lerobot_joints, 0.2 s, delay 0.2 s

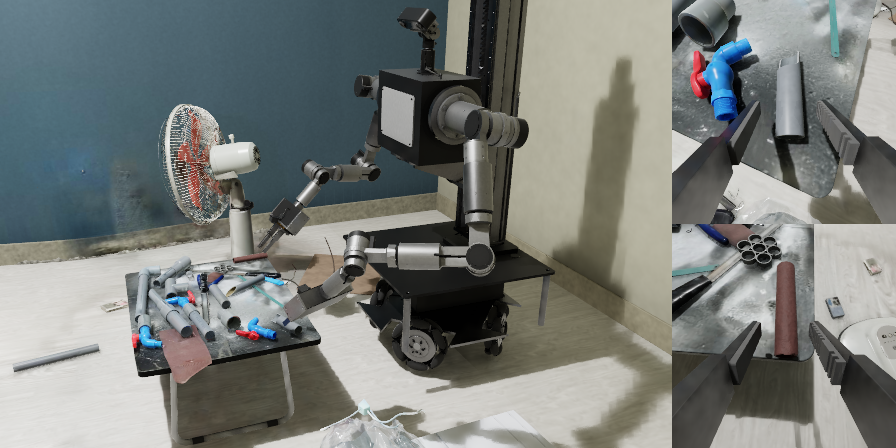R joints 99 -71 -110 -99 8 58 19, 517 -281 43, 71 7 -70, 10 -100 0, 40. L joints -103 -61 126 -92 -62 50 47, 558 236 44, 29 -65 -70, -91 -40 0, 47. Torso joints 178. Base. Camera 947 1660 845, -31 -89 -34, -94 33 0
{"right_j1.pos": 99.0, "right_j2.pos": -71.1, "right_j3.pos": -109.6, "right_j4.pos": -99.3, "right_j5.pos": 7.6, "right_j6.pos": 57.6, "right_j7.pos": 19.1, "right_grip.pos": 43, "left_j1.pos": -102.6, "left_j2.pos": -61.2, "left_j3.pos": 126.1, "left_j4.pos": -91.7, "left_j5.pos": -61.9, "left_j6.pos": 50.1, "left_j7.pos": 46.8, "left_grip.pos": 51, "t1.pos": 178.0, "forward.pos": 0.0, "left.pos": 0.0, "turn_left.pos": 0.0}

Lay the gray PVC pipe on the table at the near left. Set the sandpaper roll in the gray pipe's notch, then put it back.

{"right_j1.pos": 95.4, "right_j2.pos": -69.5, "right_j3.pos": -107.1, "right_j4.pos": -111.6, "right_j5.pos": 8.5, "right_j6.pos": 66.2, "right_j7.pos": 19.1, "right_grip.pos": 44, "left_j1.pos": -100.8, "left_j2.pos": -53.9, "left_j3.pos": 122.5, "left_j4.pos": -100.9, "left_j5.pos": -65.1, "left_j6.pos": 53.4, "left_j7.pos": 43.5, "left_grip.pos": 52, "t1.pos": 178.1, "forward.pos": -0.3, "left.pos": 0.0, "turn_left.pos": 0.0}
